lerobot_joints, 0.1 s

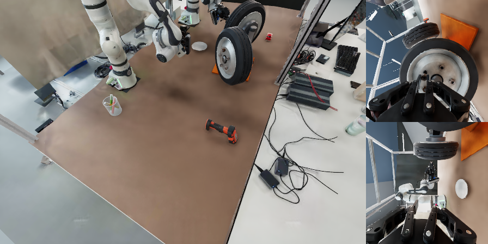R joints 46 -2 -16 -158 116 101 -69, 284 -97 262, -3 100 0, 0 0 -100, 40. L joints 15 2 -36 -164 -160 102 -71, 474 266 229, 78 -63 3, 26 28 -92, 20. Camera 853 -1130 863, -29 48 -83, 87 50 -2
{"right_j1.pos": 45.6, "right_j2.pos": -1.6, "right_j3.pos": -16.2, "right_j4.pos": -157.8, "right_j5.pos": 116.3, "right_j6.pos": 101.2, "right_j7.pos": -69.3, "right_grip.pos": 45, "left_j1.pos": 14.9, "left_j2.pos": 2.5, "left_j3.pos": -35.8, "left_j4.pos": -163.6, "left_j5.pos": -160.2, "left_j6.pos": 102.1, "left_j7.pos": -70.7, "left_grip.pos": 23}

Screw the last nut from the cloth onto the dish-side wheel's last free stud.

{"right_j1.pos": 45.6, "right_j2.pos": -1.6, "right_j3.pos": -16.2, "right_j4.pos": -157.8, "right_j5.pos": 116.3, "right_j6.pos": 101.2, "right_j7.pos": -69.3, "right_grip.pos": 46, "left_j1.pos": 14.4, "left_j2.pos": 2.2, "left_j3.pos": -38.4, "left_j4.pos": -162.1, "left_j5.pos": -165.5, "left_j6.pos": 105.5, "left_j7.pos": -80.8, "left_grip.pos": 0}
